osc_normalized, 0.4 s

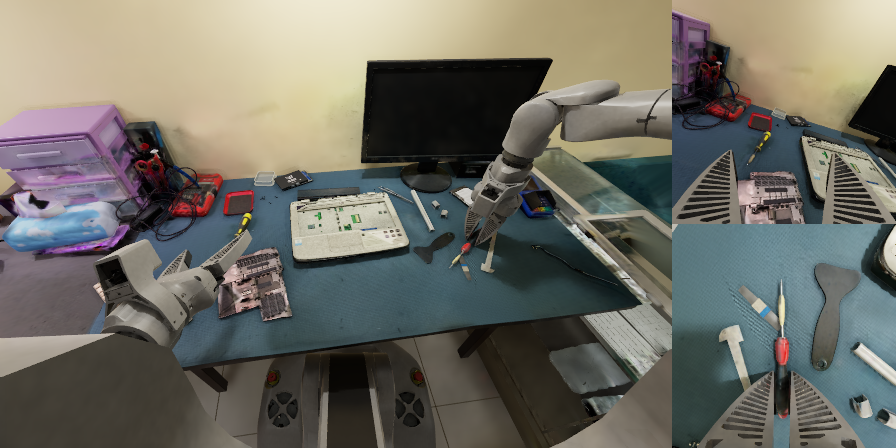R 367 -346 19, 0 0 -100, 71 70 0, 18. L 216 256 171, 93 -1 -37, 11 -95 30, 119. Base. Head 0 44. Camera -118 24 572, 70 0 -71, 0 -100 -1

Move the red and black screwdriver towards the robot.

[-0.008, -0.011, 0.007, -0.005, 0.004, 0.001, 0.78, 0.000, 0.000, 0.000, 0.000, 0.000, 0.000, -0.99, 0.000, 0.000, 0.000, 0.000, 0.000]
